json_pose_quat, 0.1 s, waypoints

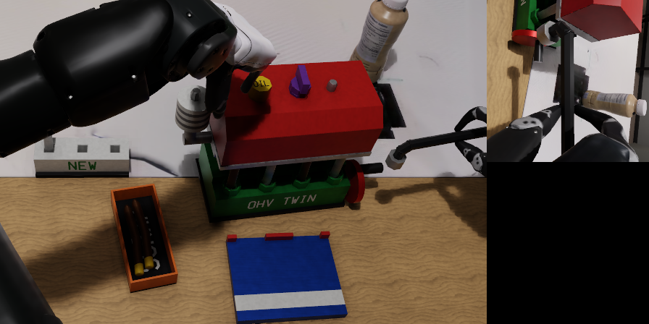R 514 -215 169, 61 45 -65, 65 18 74, 11, tips -1 97 169, -1 133 177, -14 100 120, -32 100 119, -50 103 119. L 485 110 248, 1 -1 -100, 79 -62 2, 44, tips -1 93 167, -6 150 175, 7 102 116, 26 106 115, 44 111 111. Camera 6 217 759, 60 -17 -78, -7 -98 16
{"right": {"position": [0.514, -0.215, 0.169], "rotation": [0.141, 0.506, 0.754, 0.394], "gripper": 0.011, "thumb": [-0.001, 0.097, 0.169], "index": [-0.001, 0.133, 0.177], "middle": [-0.014, 0.100, 0.120], "ring": [-0.032, 0.100, 0.119], "little": [-0.050, 0.103, 0.119]}, "left": {"position": [0.485, 0.110, 0.248], "rotation": [0.008, 0.899, 0.439, 0.002], "gripper": 0.044, "thumb": [-0.001, 0.093, 0.167], "index": [-0.006, 0.150, 0.175], "middle": [0.007, 0.102, 0.116], "ring": [0.026, 0.106, 0.115], "little": [0.044, 0.111, 0.111]}}

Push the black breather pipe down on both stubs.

{"right": {"position": [0.492, -0.168, 0.197], "rotation": [0.138, 0.505, 0.752, 0.401], "gripper": 0.000}, "left": {"position": [0.470, 0.130, 0.234], "rotation": [0.001, 0.890, 0.456, 0.000], "gripper": 0.050, "index": [-0.005, 0.150, 0.175]}}
